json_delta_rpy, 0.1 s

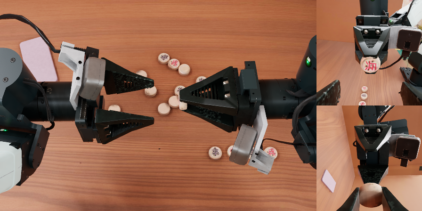R 225 -20 250, -1 100 -4, 9 4 100, 23. L 225 44 250, 1 -100 1, -100 -1 7, 57. Camera -7 20 707, 44 1 -90, 1 -100 0

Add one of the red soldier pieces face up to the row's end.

{"right": {"position": {"x": 0.3, "y": 0.0, "z": 0.2}, "rotation": {"roll": -0.1, "pitch": 2.2, "yaw": -0.3}, "grip": 0.00}, "left": {"position": {"x": 0.1, "y": -0.5, "z": 0.7}, "rotation": {"roll": 0.0, "pitch": -1.3, "yaw": 0.0}, "grip": 0.64}}
